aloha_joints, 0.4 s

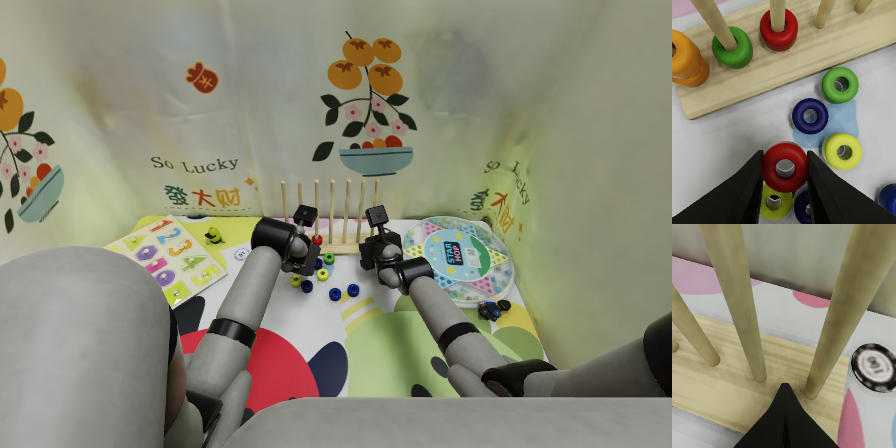R joints 0 -5 -13 -72 -8 17 -6, 630 -25 24, 79 30 -53, 35 -94 0, 0. L joints 2 12 -13 -105 0 68 -10, 548 132 51, 47 -16 -87, -32 -95 0, 27. Torso joints 690. Base. Camera 67 60 667, 70 0 -71, 0 -100 1
[0.028, 0.205, -0.227, -1.841, 0.005, 1.183, -0.182, 0.30, -0.003, -0.094, -0.224, -1.248, -0.144, 0.289, -0.111, 0.00, 0.690, 0.000, 0.000, 0.000]

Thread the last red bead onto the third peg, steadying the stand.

[0.019, 0.209, -0.227, -1.860, 0.010, 1.215, -0.180, 0.24, -0.003, -0.094, -0.224, -1.249, -0.144, 0.289, -0.111, 0.00, 0.690, 0.000, 0.000, 0.000]
